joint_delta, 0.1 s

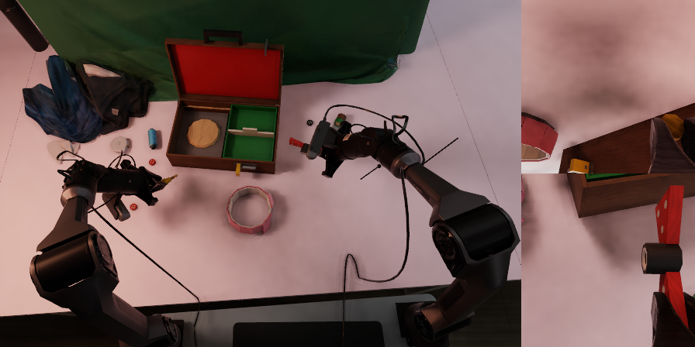R joints 17 107 -73 26 34 -70, 420 -114 102, 40 36 -84, 87 -43 23, 9. L joints 24 107 -66 -40 55 -79, 374 320 69, 29 -46 -84, 82 57 -3, 16. Camera -2 56 903, 42 -1 -91, -7 -100 -2

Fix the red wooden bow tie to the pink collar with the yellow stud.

R538444535412484689491 L461478508497539530484
